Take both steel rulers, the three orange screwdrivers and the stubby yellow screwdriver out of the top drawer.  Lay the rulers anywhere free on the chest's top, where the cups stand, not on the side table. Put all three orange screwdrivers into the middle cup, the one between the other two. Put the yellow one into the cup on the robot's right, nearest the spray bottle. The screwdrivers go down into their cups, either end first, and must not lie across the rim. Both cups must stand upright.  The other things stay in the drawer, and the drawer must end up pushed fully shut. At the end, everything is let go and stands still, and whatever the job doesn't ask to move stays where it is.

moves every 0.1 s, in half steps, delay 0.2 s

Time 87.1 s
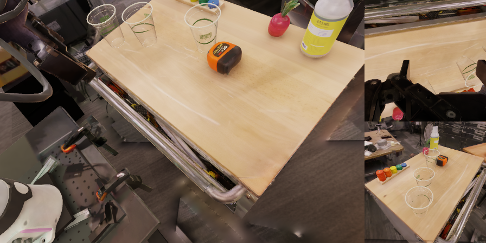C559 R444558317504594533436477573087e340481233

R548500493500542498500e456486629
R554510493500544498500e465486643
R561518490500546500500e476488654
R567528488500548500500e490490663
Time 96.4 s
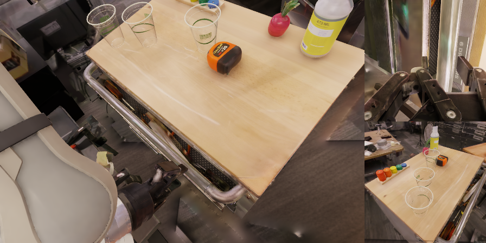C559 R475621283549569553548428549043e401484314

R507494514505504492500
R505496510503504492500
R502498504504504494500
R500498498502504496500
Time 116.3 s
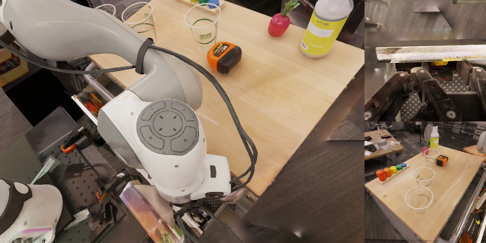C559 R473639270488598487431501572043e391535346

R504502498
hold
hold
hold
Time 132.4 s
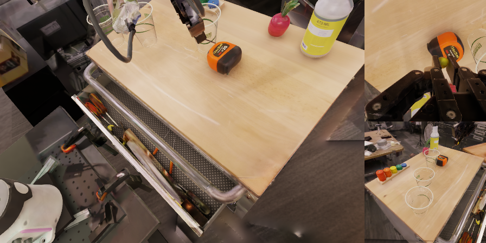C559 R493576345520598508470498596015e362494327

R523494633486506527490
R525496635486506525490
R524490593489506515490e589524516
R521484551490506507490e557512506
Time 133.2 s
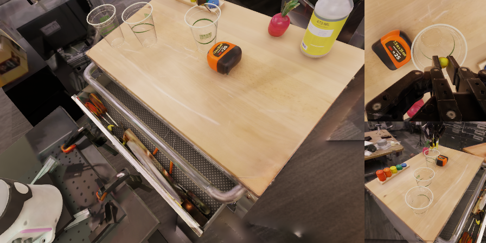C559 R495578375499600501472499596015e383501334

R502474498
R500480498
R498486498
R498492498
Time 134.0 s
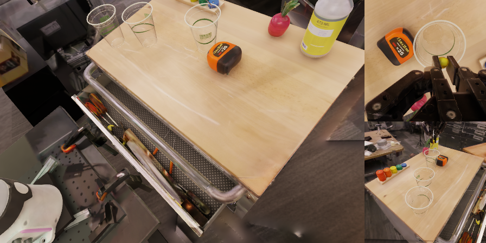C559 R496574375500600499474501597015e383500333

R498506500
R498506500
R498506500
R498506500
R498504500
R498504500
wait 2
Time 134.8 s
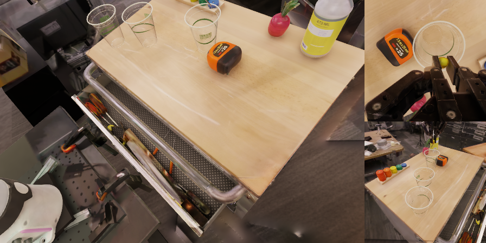C559 R495574375499600499474501597015e383500333

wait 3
R494530502
R488558507
R490566507
R496576506
R506572506
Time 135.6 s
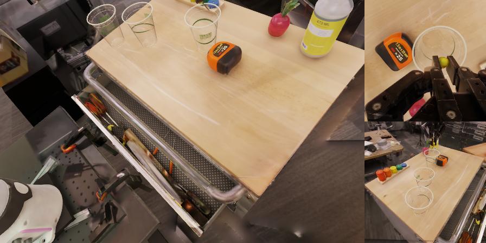C559 R493578375498600498474501597015e383500333

R512560503
R514554503502500494490
R516546503504498494490
R518542503504498494490
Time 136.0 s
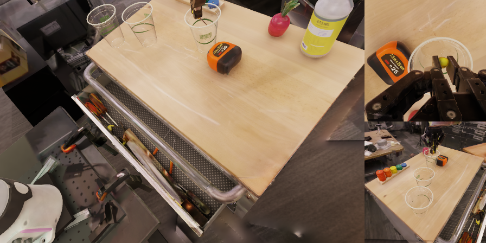C559 R491588376497600498475501597015e382502335

R518538503504498496490
R518532503
R520530503
R520528503502498494490
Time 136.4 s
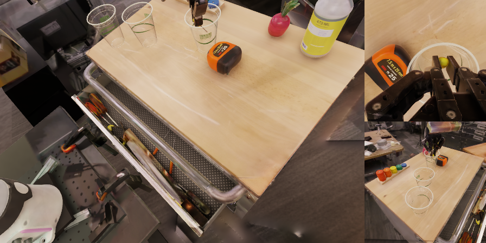C559 R491593376497600498475501597015e382504336

R522528503502498494490
R522530503502498496490
R522524503
R522518503504498496490
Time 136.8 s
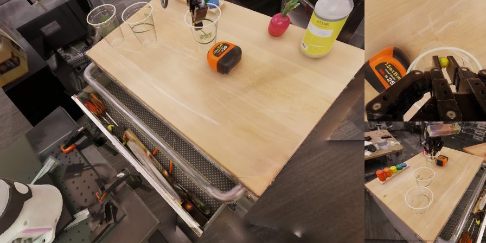C559 R491596376497600498475502597015e382505337

R524512502504498496490
R522508505504498496490
R522508505504498496490
R522508505504498496490
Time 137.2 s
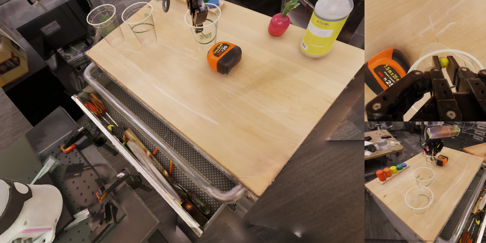C559 R491598375497600497475502597015e382506337

R520508503
R514506501
R508504501
R504500504
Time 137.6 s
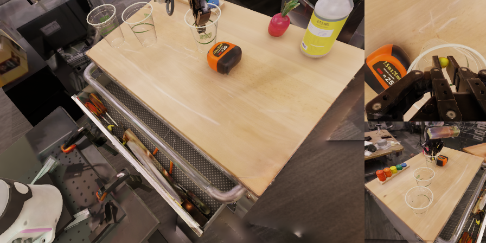C559 R493598375498600499474500597015e382507337

R502498506
R500496504
R500496502
hold
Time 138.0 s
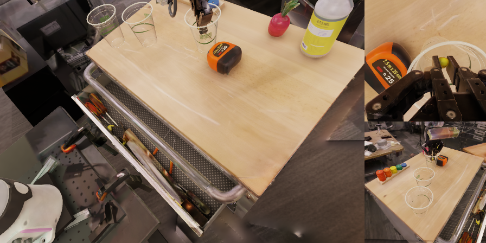C559 R494599376499600499474501596015e383508338

hold
hold
R498498500500502500514
hold
R496498500500502500507
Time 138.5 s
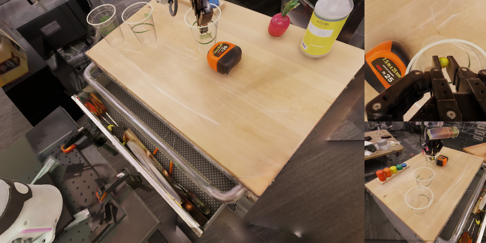C559 R494599376499600499474501596015e383508338

R496498500
R496460500500502500495
R496422500
R494388498
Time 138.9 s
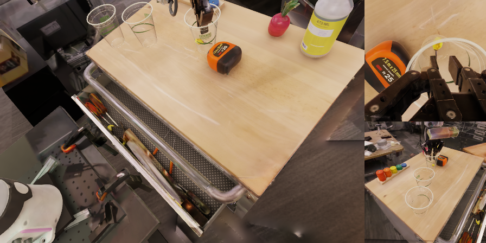C559 R494599376499600499474501596022e383508338

R486368497
R456378469500490504508
R428394440500480502508
R392430405502468500516
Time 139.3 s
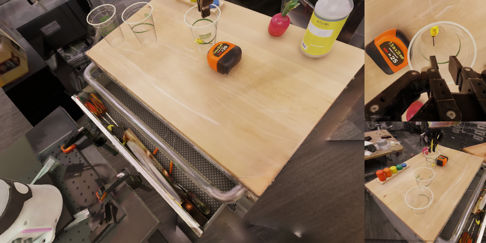C559 R496585376502600500473501596023e381504336

R362462379502458500511
R345500362498456500517
R342526354494456496508
R346550354488460495514
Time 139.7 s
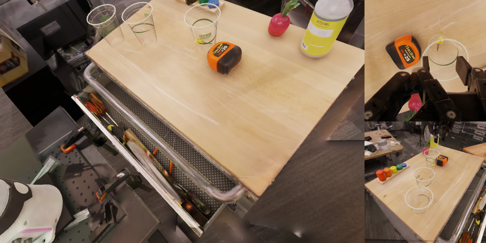C559 R486571366505600500461502592042e368496329

R352562353481464491507
R360568351477466487512
R368566346473468482506
R374560342473468478512
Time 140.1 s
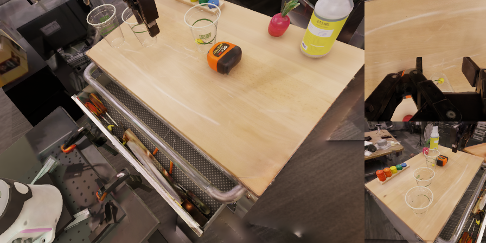C559 R461576348506600497443506582058e342492316

R379556339470468476507
R418536373477476479506
R458518409485484483500
R490504441491492487500
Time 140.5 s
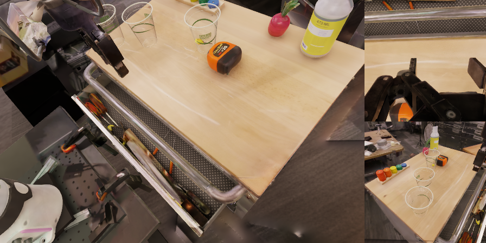C559 R444584333512599489434517573070e324498306

R506500462495496492500
R508502471
R504504476
R503504480
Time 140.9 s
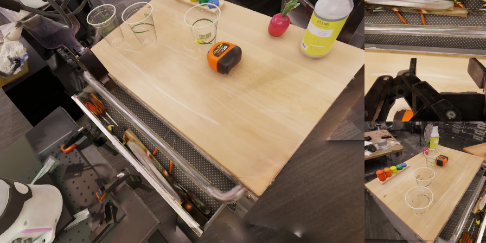C559 R441585326519597485433524570070e314505300

R501504488
R500502494
hold
R496500502
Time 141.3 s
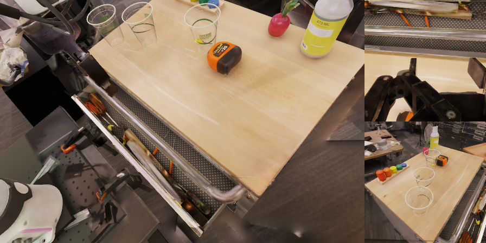C559 R441585323519597484432525569070e314505300

R496500504
R496500502
hold
hold
hold
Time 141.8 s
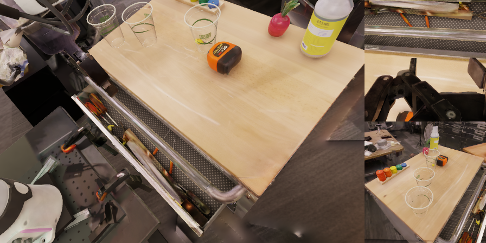C559 R441585323520597484432525569070e314505300

hold
R492508503e496508502
R477528510500500502500e480534503
R455558513e460576503
R439588510498498502500e440624502
R434610496e428672499
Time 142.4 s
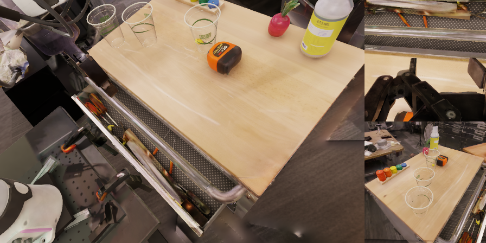C559 R440587325519597486431523569070e313508299

R448616477494498496500e427710493
R471610462493498490500e437728486
R497594452495498488500e455726481
R515570453497498488500e475700478
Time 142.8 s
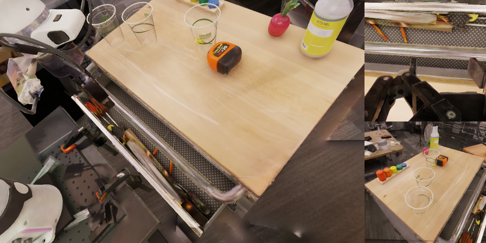C559 R429604327516598488430520569070e306523299

R520544465497498490500e489654483
R517522479498498494500e497602488
R505510492
R496508498
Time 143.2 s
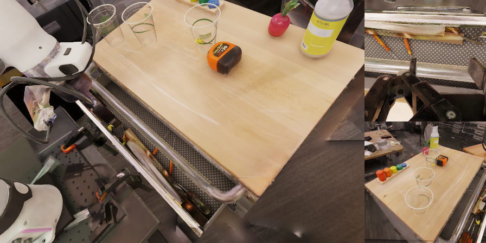C559 R431614320522597487432525569070e301548296

R490510501
R488512501
R486512501
R490510499
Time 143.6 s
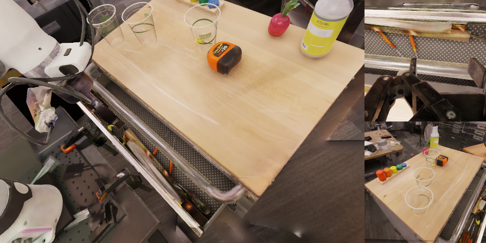C559 R432614320524596487432526569070e301553296

R494508498
R498504500
hold
hold
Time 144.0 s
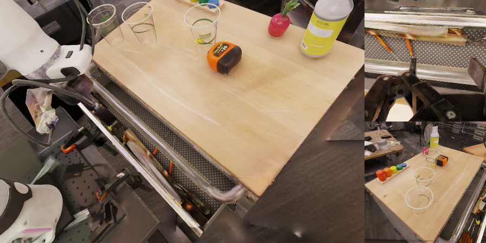C559 R430615320521597487431524568070e301553296

hold
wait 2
R497530508504500500500
R491560515506500500500
R489578515506500498500e494450494
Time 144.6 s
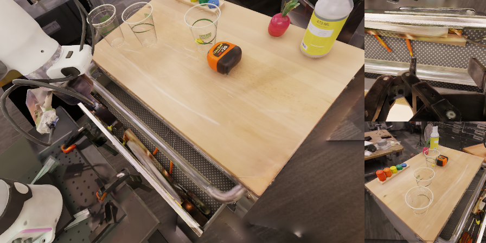C559 R430616320521597487431524568070e301554295

R495580514509500491500e493432492
R493578518515500491500
R485558517516502495500
R487548515518502493500e498410500
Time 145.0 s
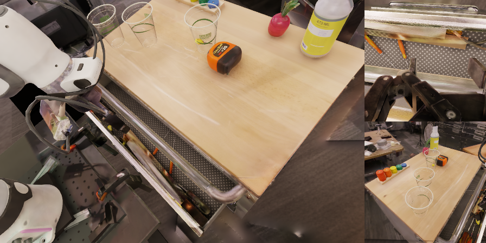C559 R431627322524597491430524567070e300554294

R495538514519500489500e498416500
R493530510515500491500
R492528507515500491500
R496524506515498491500e505438508
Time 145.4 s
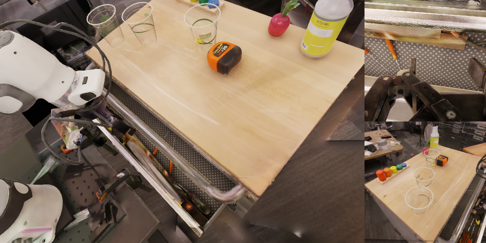C559 R431633324529596498430522568070e300550293

R498522506515498489500e505444510
R496516502512498493500
R496516504510500493500
R498514506510500493500
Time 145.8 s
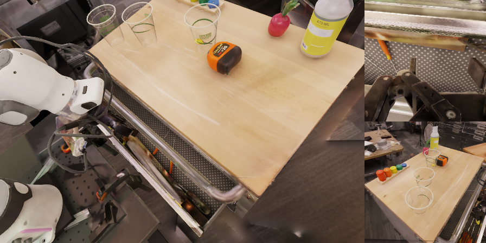C559 R432637325533594505430521569070e299547292

R500516506511500491500e507460520
R503516508511500491500e507464522
R500514506509500491500
R498510504506502496500
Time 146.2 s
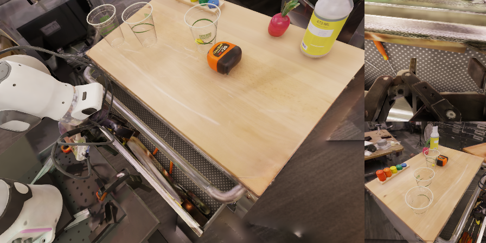C559 R432639326537592511430520569070e299546291

R496506502e510458527
R496502502
R496502502
R496502500
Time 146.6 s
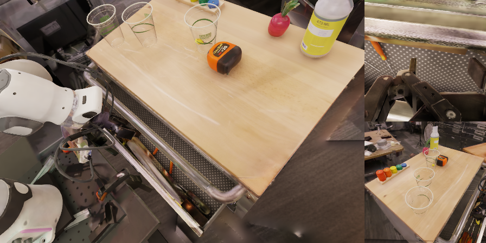C559 R433641327539591513430520568070e299546291

R496500500
R494500500
R492500503
R492500503
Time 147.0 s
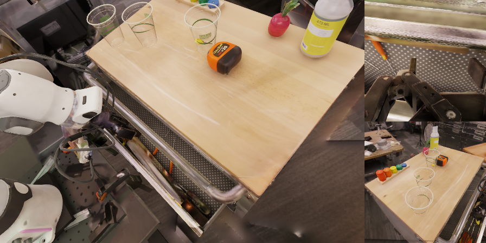C559 R433641327540591513431521569070e300544293

R494498504
R498496504
R502496502
R504496500
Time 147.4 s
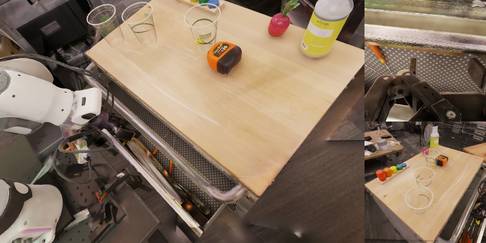C559 R432641327539591513431520570070e300541295

R504498500
R504498498
R504498498
R504498498
R504498498
R504498498
R504498498
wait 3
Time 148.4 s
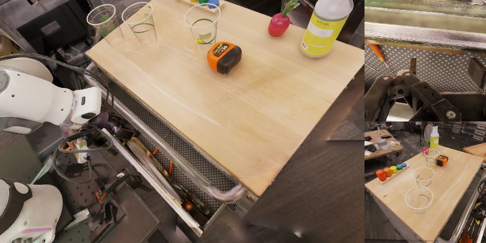C559 R432641327539591513431519570070e300540295

hold
hold
R496502500
R496502500
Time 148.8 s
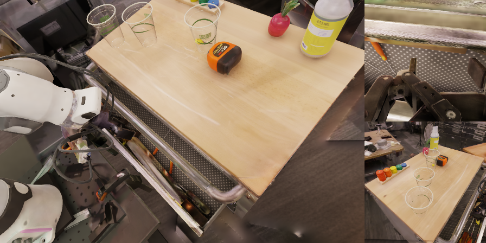C559 R433641327540591513431520570070e300541295

hold
hold
hold
hold
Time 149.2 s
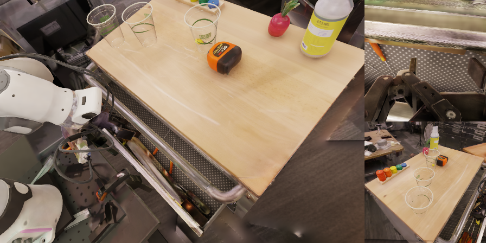C559 R432641327539591513431520570070e300541295

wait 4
R500508498498502502500
R500514498498502504500
R500516498496502504500
R502518498496502504500e514492535
R506520498494502504500e519490543
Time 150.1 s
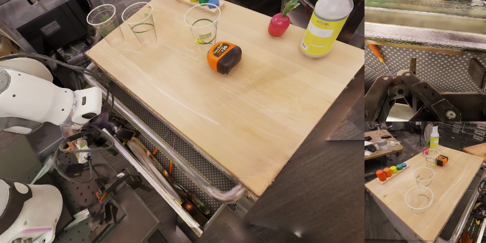C559 R432642327538592513430519569070e300541295

R506526498494504506500
R504530500492502507500
R504526502494502504500
R502520504
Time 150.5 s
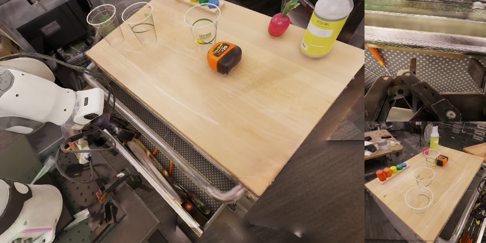C559 R432643326537592512431519570070e301542296

R502516502
R502514502
R502514502
R502514502
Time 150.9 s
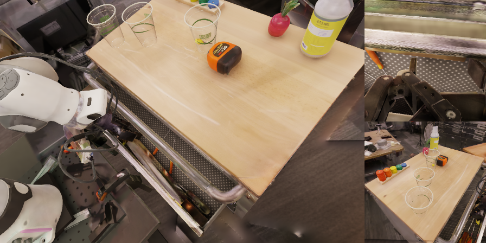C559 R432644326536593511431518570070e302542299

R502512500
R504508500
R502506500
R500506500
R500506500
